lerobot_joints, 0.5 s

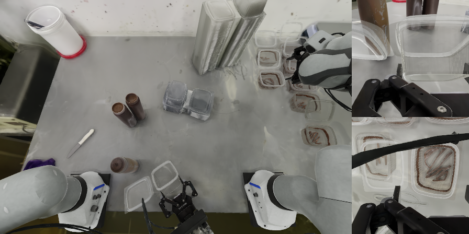R joints -100 8 82 -150 -6 175 -101, 512 -525 156, 40 -2 -92, -91 3 -40, 87. L joints 24 -55 -136 -117 8 95 38, 28 32 68, 82 53 -24, 54 -84 1, 82. Camera 70 2 717, 35 0 -94, -1 -100 0
{"right_j1.pos": -99.8, "right_j2.pos": 7.6, "right_j3.pos": 81.5, "right_j4.pos": -150.4, "right_j5.pos": -6.2, "right_j6.pos": 174.6, "right_j7.pos": -100.7, "right_grip.pos": 100, "left_j1.pos": 24.0, "left_j2.pos": -55.1, "left_j3.pos": -135.8, "left_j4.pos": -116.8, "left_j5.pos": 8.2, "left_j6.pos": 95.3, "left_j7.pos": 38.2, "left_grip.pos": 94}

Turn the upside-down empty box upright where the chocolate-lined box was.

{"right_j1.pos": -99.8, "right_j2.pos": 7.6, "right_j3.pos": 81.5, "right_j4.pos": -150.4, "right_j5.pos": -6.2, "right_j6.pos": 174.6, "right_j7.pos": -100.7, "right_grip.pos": 100, "left_j1.pos": 23.6, "left_j2.pos": -55.3, "left_j3.pos": -136.7, "left_j4.pos": -117.2, "left_j5.pos": 7.4, "left_j6.pos": 95.5, "left_j7.pos": 38.2, "left_grip.pos": 94}
